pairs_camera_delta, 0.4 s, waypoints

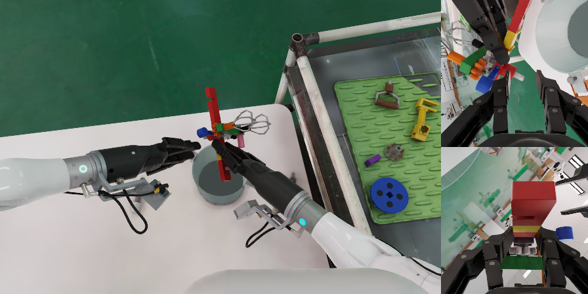R 3 -3 860, -67 -53 52, -61 -2 -79, 26. L -66 8 843, 72 -14 68, -49 59 64, 32. Camera 1037, 0 -40 -92

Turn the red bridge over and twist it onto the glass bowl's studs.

R: position x=+0 y=+0 z=+0 rotation rx=+0.0 ry=+0.0 rz=-0.1 grip=-26 | L: position x=+1 y=-13 z=-2 rotation rx=-16.0 ry=+5.4 rz=-20.2 grip=+1
